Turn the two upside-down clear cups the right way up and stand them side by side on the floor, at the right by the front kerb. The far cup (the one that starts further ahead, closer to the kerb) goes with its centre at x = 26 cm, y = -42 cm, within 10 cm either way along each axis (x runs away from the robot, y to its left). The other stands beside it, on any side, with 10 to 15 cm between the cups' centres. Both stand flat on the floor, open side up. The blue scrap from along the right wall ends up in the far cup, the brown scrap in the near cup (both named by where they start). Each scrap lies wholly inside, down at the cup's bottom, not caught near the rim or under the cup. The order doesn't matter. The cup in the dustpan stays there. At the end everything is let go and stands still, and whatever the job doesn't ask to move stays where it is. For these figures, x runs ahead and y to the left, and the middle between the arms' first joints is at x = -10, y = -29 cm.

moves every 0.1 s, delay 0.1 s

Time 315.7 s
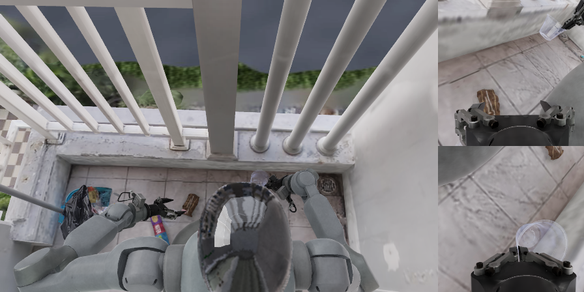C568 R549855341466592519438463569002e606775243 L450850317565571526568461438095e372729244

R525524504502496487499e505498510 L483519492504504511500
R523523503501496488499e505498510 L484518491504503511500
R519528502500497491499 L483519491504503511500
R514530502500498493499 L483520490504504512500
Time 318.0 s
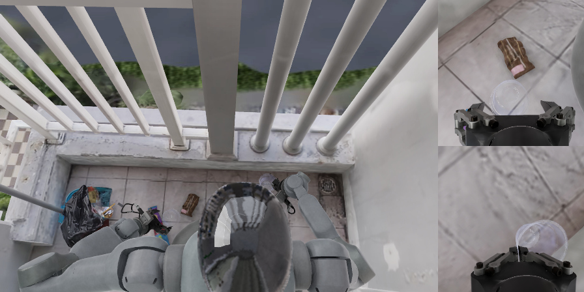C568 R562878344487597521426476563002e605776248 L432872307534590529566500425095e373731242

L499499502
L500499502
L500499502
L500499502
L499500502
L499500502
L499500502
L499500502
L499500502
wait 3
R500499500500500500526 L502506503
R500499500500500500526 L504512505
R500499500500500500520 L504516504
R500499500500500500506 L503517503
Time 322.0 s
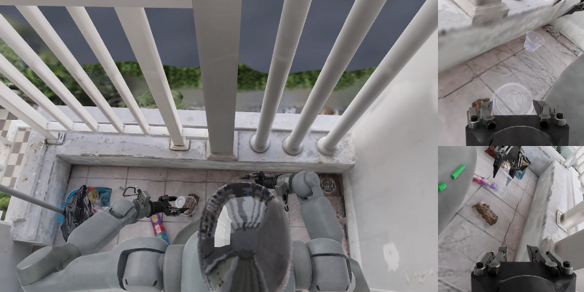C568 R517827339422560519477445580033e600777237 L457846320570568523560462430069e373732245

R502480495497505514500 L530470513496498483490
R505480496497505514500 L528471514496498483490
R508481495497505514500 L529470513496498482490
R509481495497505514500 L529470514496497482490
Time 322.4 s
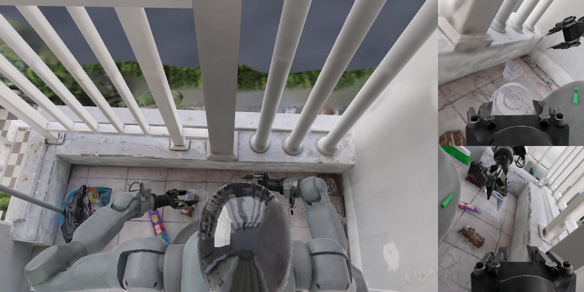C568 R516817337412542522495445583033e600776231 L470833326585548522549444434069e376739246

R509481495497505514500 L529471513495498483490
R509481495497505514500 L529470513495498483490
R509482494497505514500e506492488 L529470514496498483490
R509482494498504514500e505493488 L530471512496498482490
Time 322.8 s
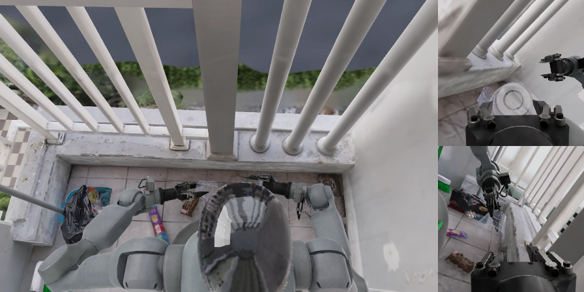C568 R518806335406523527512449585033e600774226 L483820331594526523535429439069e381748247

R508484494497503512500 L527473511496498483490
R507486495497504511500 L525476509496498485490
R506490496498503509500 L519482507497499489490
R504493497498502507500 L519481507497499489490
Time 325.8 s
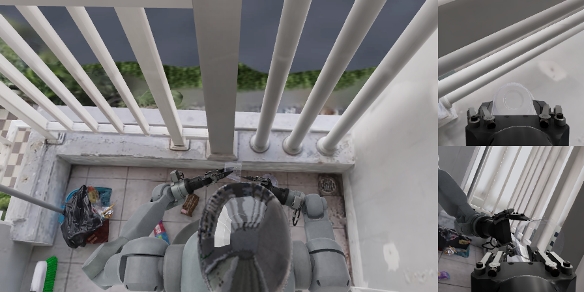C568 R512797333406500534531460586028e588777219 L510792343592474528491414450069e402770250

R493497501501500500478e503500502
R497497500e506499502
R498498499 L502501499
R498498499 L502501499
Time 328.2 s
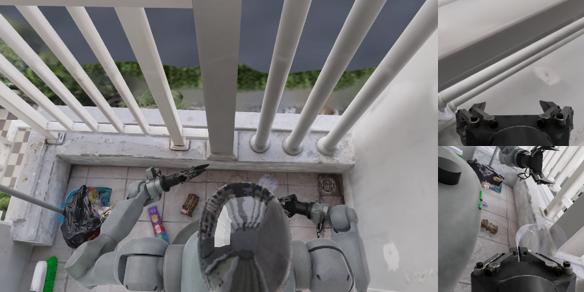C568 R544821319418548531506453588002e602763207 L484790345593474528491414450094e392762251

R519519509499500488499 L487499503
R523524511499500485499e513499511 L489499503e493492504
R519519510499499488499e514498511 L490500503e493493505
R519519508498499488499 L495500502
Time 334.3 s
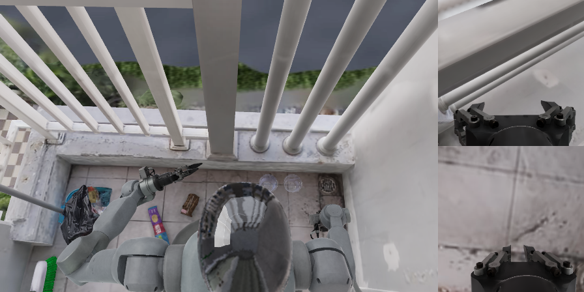C568 R616881294511599501495499600021e597769212 L479789346592474529491414450096e388757254

R535504409489514495500e480486468
R537497399488515494500e478482467
R529497406489513495500e482483471
R510498463496506498500e491494489
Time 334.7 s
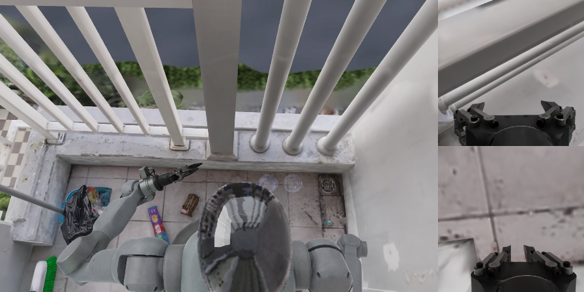C568 R633882253518597481516516597021e589763197 L479789346592474529491414450096e388757254

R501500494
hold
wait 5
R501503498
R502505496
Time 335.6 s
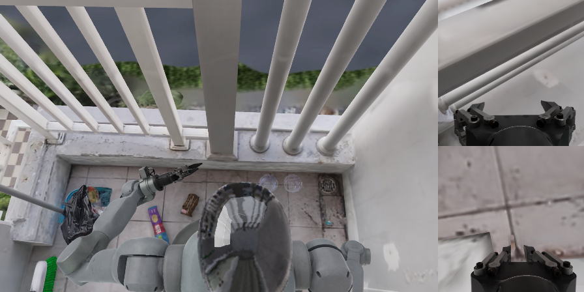C568 R635882248518596479520518596021e587761195 L479789346592474529491414450096e388757254

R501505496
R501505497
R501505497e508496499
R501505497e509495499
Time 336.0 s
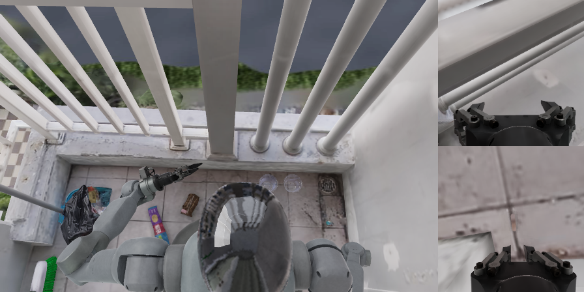C568 R636884246518596479520517596021e587761195 L479789346592474529491414450096e388757254

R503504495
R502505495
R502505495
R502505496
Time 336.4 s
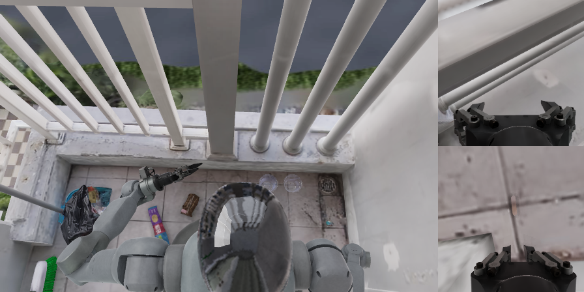C568 R636886245518596479520518596021e589761195 L479789346592474529491414450096e388757254

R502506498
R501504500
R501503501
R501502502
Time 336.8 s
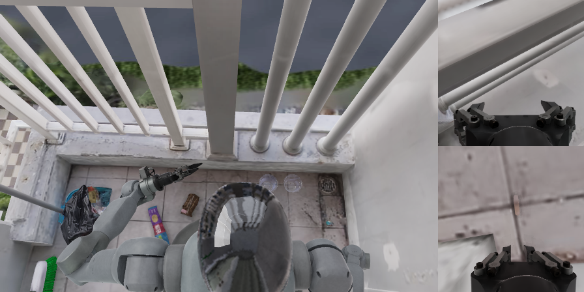C568 R636888244518596478520518596021e589761196 L479789346592474529491414450096e388757254

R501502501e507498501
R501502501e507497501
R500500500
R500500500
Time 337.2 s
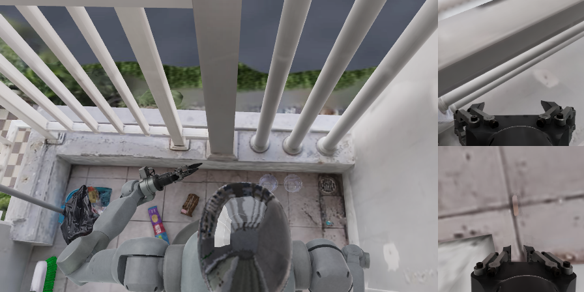C568 R636888244518596478520518596020e590761196 L479789346592474529491414450096e388757254

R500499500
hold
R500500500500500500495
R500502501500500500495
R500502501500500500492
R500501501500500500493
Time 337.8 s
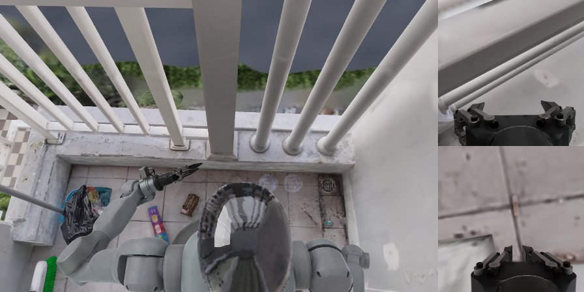C568 R636889244518596478521518596016e590761196 L479789346592474529491414450096e388757254

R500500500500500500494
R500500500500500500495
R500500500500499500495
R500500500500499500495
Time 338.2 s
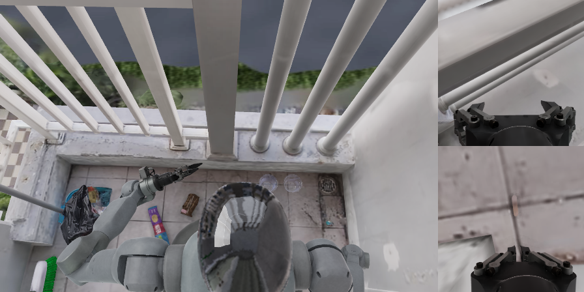C568 R636889244518596478521518596005e590761196 L479789346592474529491414450096e388757254

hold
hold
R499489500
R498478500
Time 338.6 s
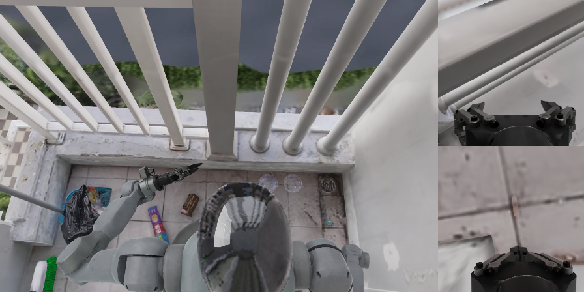C568 R636888244518596478520518596000e590760196 L479789346592474529491414450096e388757254

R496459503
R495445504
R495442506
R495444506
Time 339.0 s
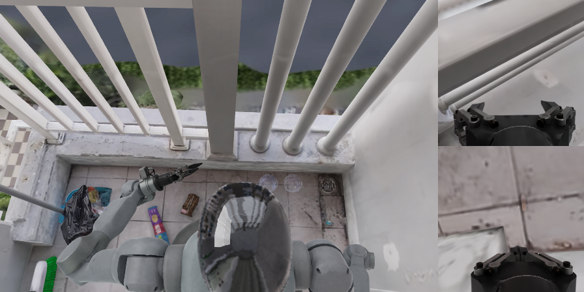C568 R634871243518596477520519596000e591753189 L479789346592474529491414450096e388757254

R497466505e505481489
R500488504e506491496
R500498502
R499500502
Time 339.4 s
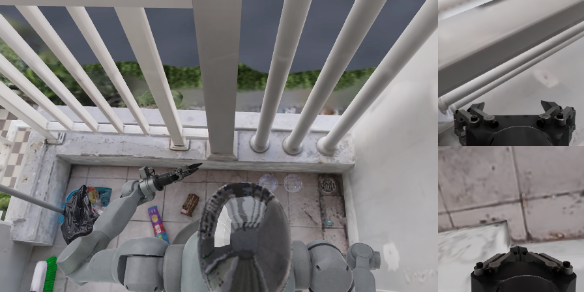C568 R633860244518596478520518596000e591747185 L479789346592474529491414450096e388757254

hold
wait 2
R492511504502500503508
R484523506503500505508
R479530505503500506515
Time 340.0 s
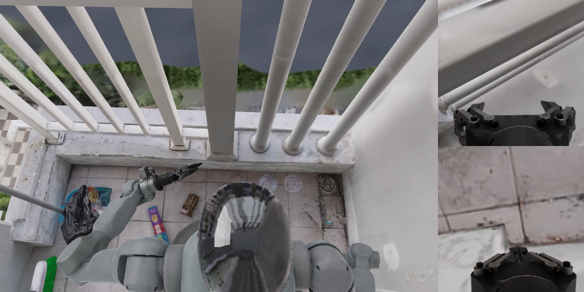C568 R631863246516597480519517597002e591747185 L479789346592474529491414450096e388757254

R478530503503500507511
R481525502503501506507e501505504
R486520501502501504500e502504504
R492512500
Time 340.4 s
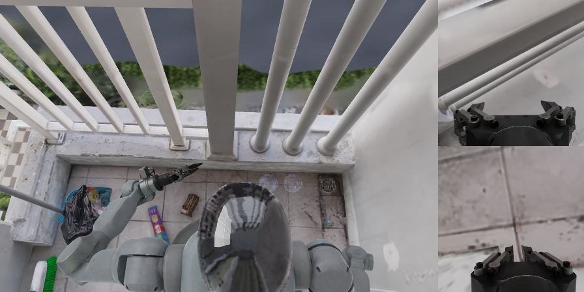C568 R624874247508599485518513597014e590751187 L479789346592474529491414450096e388757254

R494510501501500502507
R493510502501500503507
R493510501501500503505
R494508501
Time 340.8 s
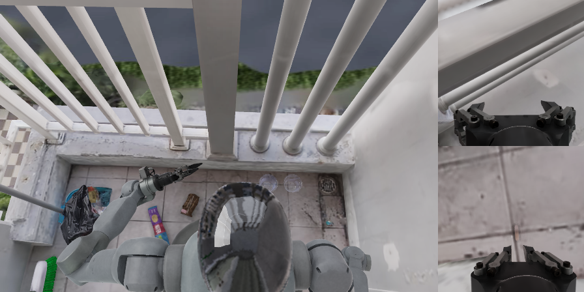C568 R621878248505599486517513598020e590752188 L479789346592474529491414450096e388757254

R494507500
R494507501501500502500
R495507501
R496506499
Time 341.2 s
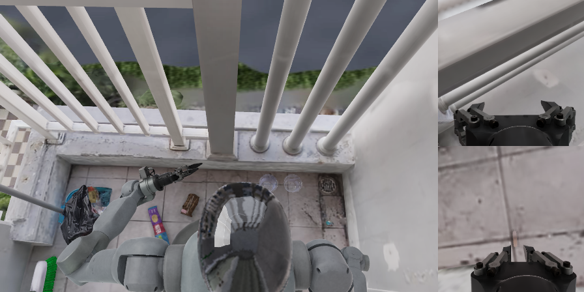C568 R619880249503599487517512598021e590753189 L479789346592474529491414450096e388757254

R496505500
R497503500e504499501
Re504498500
hold
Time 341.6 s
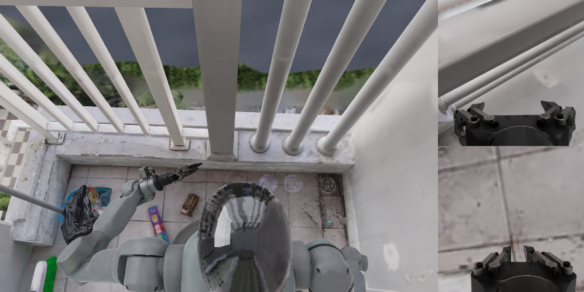C568 R618882249503599488517512598021e590753189 L479789346592474529491414450096e388757254

R500500498
R500500498
hold
hold
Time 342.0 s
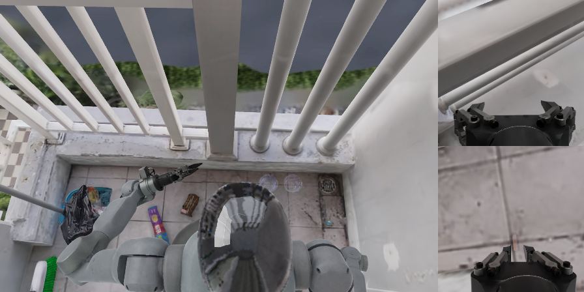C568 R618882249503599488517512598021e591753189 L479789346592474529491414450096e388757254

hold
R500503499
R500505498
R500505499
R500505500
R500506500
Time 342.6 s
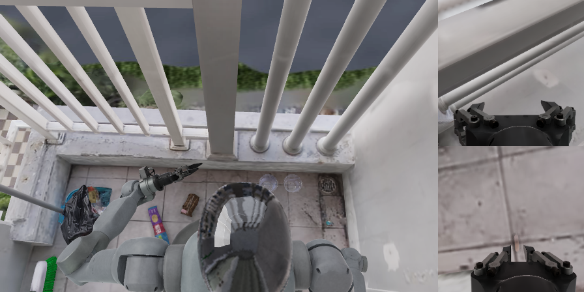C568 R618883248503599487517512598021e591754190 L479789346592474529491414450096e388757254

R500506500
R500506500
R500506500
R499505500
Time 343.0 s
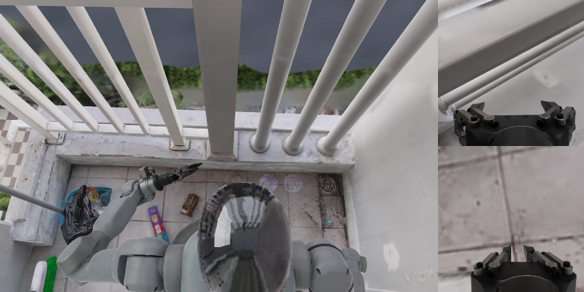C568 R619885248503599487517512598021e591754190 L479789346592474529491414450096e388757254

R499506500
R499507501
R499506500
R499504501
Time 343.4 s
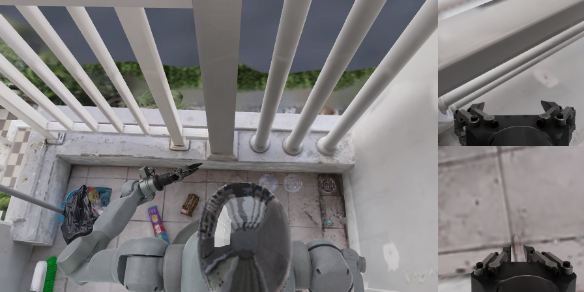C568 R619888248503599487517512598021e591755191 L479789346592474529491414450096e388757254

R499503500
R498503501
R498503501
R498503501
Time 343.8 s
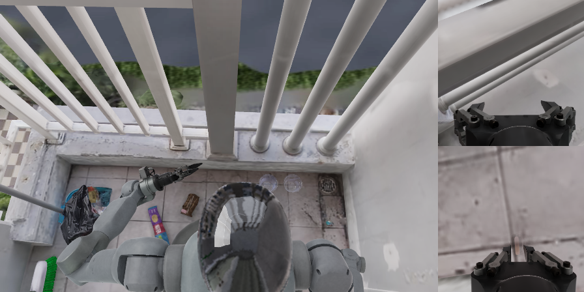C568 R619889247503599487517512598021e591756192 L479789346592474529491414450096e388757254

R499504501
R500500500
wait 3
R500501500500500500495
R500502500500500500495
R500502500500500500492
R500502499500500500493
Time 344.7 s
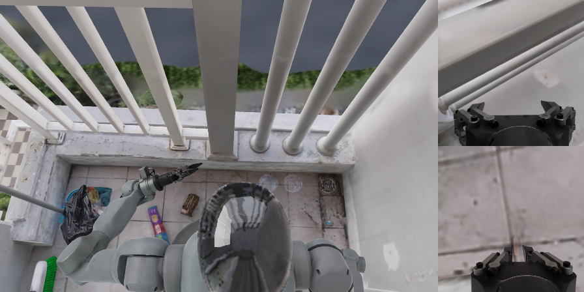C568 R619889248503599488517511598016e591756192 L479789346592474529491414450096e388757254

R500501498499500500494
R499501498499500500495
R499501500500500500495
R500500501500500500495
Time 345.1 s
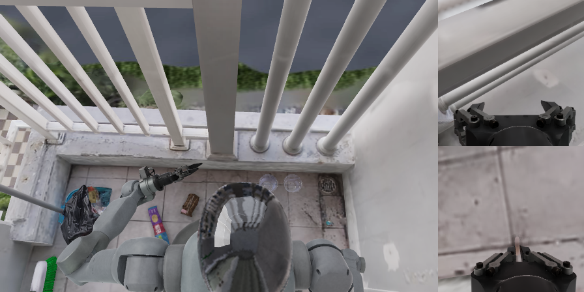C568 R619889247503599487517512598007e591756192 L479789346592474529491414450096e388757254

R499500501500500500495
R499500501500500500495
R498489501500500500495
R497478501500500500506
R496460502
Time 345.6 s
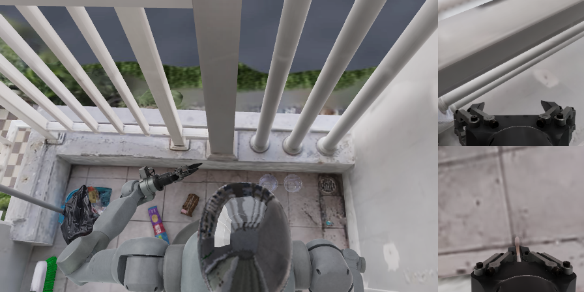C568 R618887247503599487517512598006e591754190 L479789346592474529491414450096e388757254

R494446503
R494442505
R494443507
R497466506
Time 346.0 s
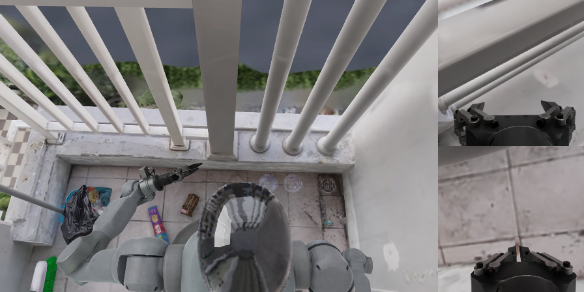C568 R616866246502599486517513598006e591745183 L479789346592474529491414450096e388757254

R499488505e503493497
Re503497500
hold
hold
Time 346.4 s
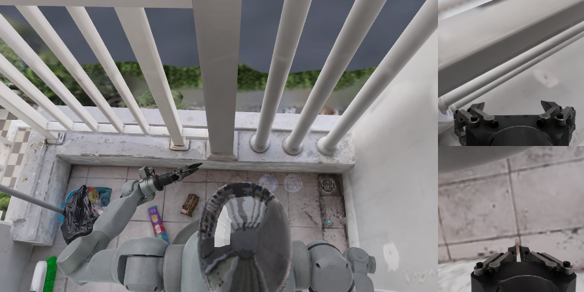C568 R616861247503599487517512598006e591741181 L479789346592474529491414450096e388757254

hold
R500502505e500504502
R499508516502503500500e498514508
R497515532504508500500e495527516
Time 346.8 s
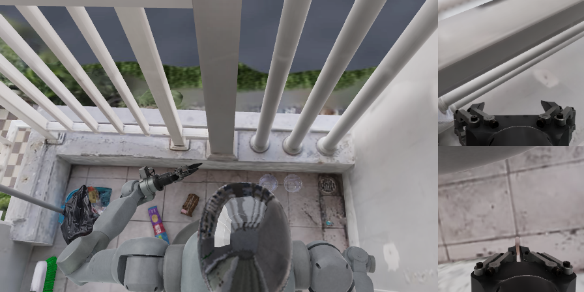C568 R615861249503599488518511598006e591743182 L479789346592474529491414450096e388757254

R493521546505512500500e492539524
R488524560506513501500e490547534
R483524574507514503500e489552543
R479521585508515504500e488552553
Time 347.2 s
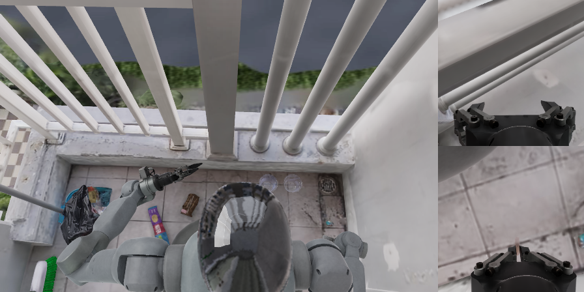C568 R612869271501600496534503594006e588759194 L479789346592474529491414450096e388757254

R474516593508515505500e487549560
R470509596507514506500e487544565
R467501598507513507500e488537569
R467494594507511507500e489528567
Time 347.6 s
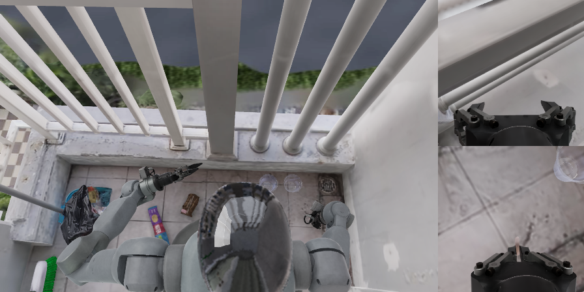C568 R602873309495600508553496585006e583777218 L479789346592474529491414450096e388757254

R468489585506509507500e490520562
R472487571504507506500e491514553
R478488553503505504500e493508541
R486492531502502503500e495504524
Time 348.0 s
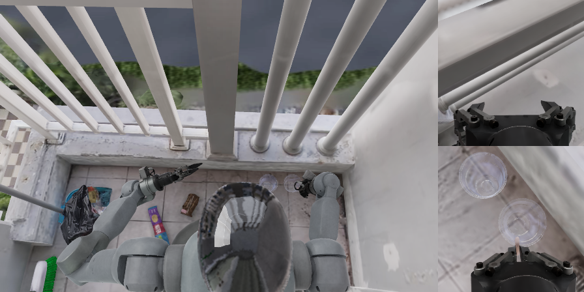C568 R590868342488598517564494577006e580785240 L479789346592474529491414450096e388757254

R492498511e497502510
R497501502
R498501500
hold
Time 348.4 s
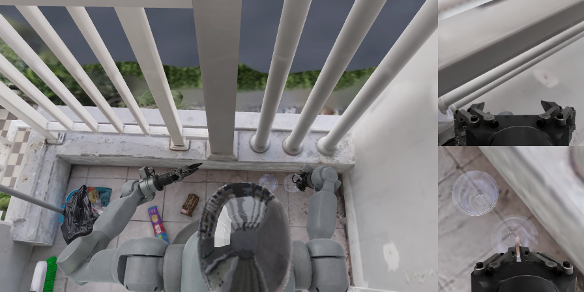C568 R588867347487597518565495576006e578786246 L479789346592474529491414450096e388757254

hold
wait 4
R499507501500500500490
R498514502
R497521502
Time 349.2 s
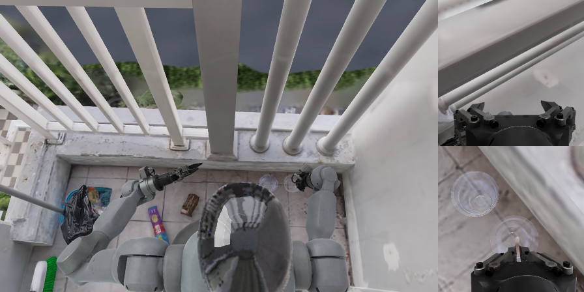C568 R587868348487597518565495576006e578786246 L479789346592474529491414450096e388757254

R495525502e508499504
R494527502e509498504
R499527500
R498523501
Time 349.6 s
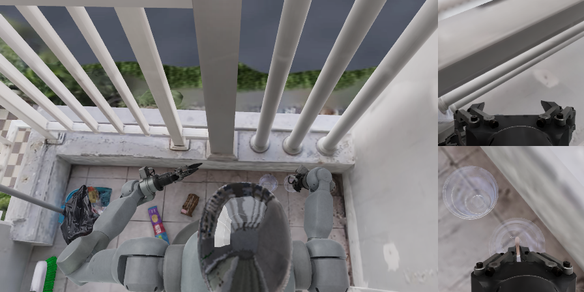C568 R586878349486597519565495576006e579786248 L479789346592474529491414450096e388757254

R496520501
R497511500499500500514
R498503499499500500514e508498500
R500500500500500500511e509498498
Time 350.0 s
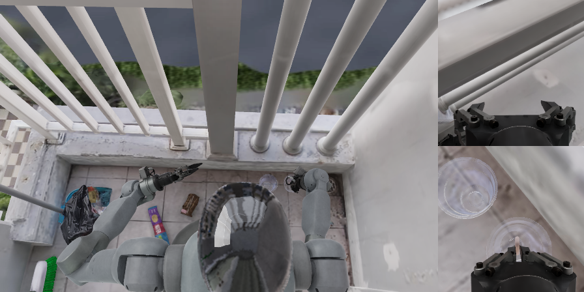C568 R584884349486597518565495576011e578787250 L479789346592474529491414450096e388757254

R504500500
R503500499
R501500499
R503490497
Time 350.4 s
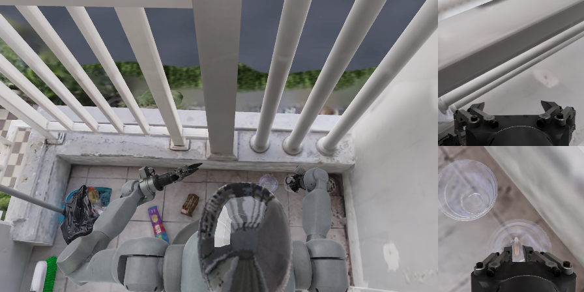C568 R584884350486597518565495576018e580786250 L479789346592474529491414450096e388757254

R505479495
R507462496501500499511
R508452497501500499511
R506456500502500499520
